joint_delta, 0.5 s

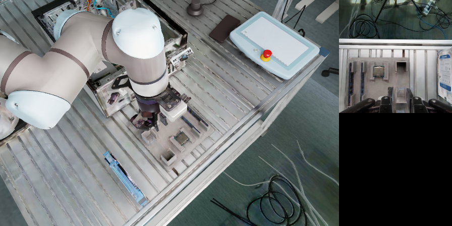R joints 27 -81 105 -119 -91 -153, 430 361 184, 9 0 -100, 2 -100 0, 25. Camera 662 209 770, -36 29 -89, 65 76 -2

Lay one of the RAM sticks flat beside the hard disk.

R595644385520521591499
